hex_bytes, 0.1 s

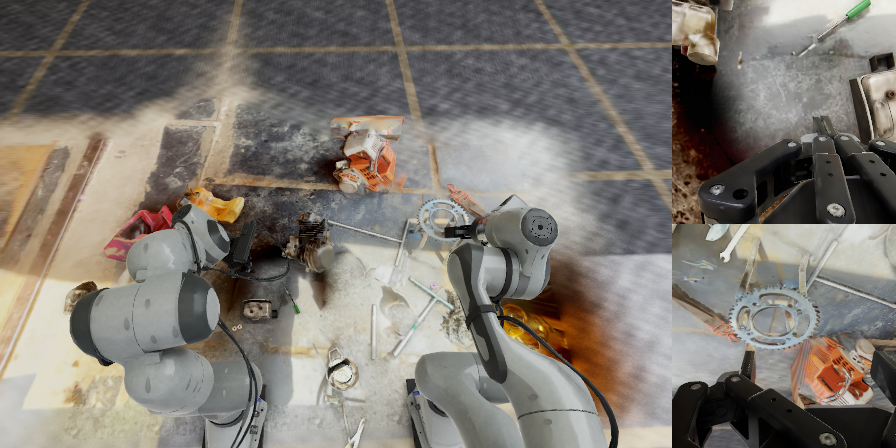R 359 845 527, -3 86 50, -100 -1 -4, 88. L -272 1125 548, 38 92 -4, -14 1 -99, 0. Camera 1253, 1 84 55, 100 -1 0

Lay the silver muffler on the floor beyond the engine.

8008008008008008000008008008008008008008B1
